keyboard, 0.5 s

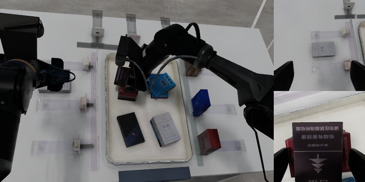R 119 645 392, -26 97 5, 16 0 99, 77. L -110 460 278, -3 77 63, 100 0 5, 72. Camera 719, 19 87 46, 98 -21 0

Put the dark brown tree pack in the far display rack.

R> d2 r28 k5 e9 j4 L> x1
